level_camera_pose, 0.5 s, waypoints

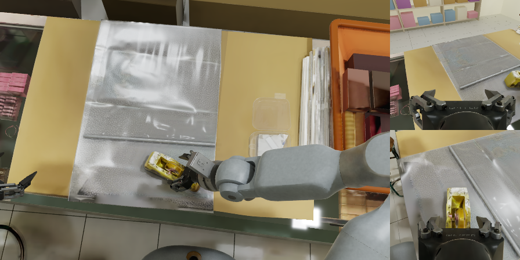R -63 1093 263, -54 80 28, 47 0 88, 76. L -442 932 243, 38 58 72, 88 1 -48, 102. Camera 1155, 0 94 33, 100 0 0
R484773316446580528547500588076 L390733311538558572588501452102

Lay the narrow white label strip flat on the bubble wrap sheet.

R486764316447579529547500588076
